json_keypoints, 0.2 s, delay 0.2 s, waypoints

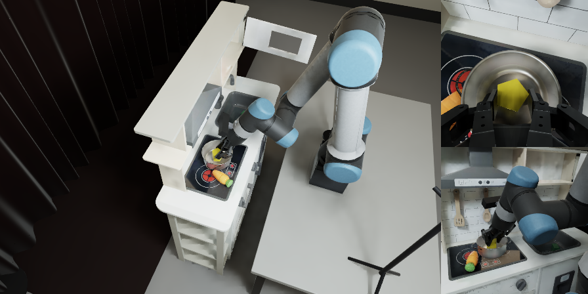R 440 162 59, 48 14 -87, 27 -96 0, 36. Camera 180 884 1077, 20 -58 -79, -94 -34 1
{"arm": {"points": [383.1, 145.2, 162.8, 432.7, 188.5, 58.7, 447.9, 134.8, 58.6]}}

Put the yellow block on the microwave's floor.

{"arm": {"points": [378.5, 145.3, 188.2, 433.4, 171.5, 84.3, 439.0, 152.0, 84.3]}}
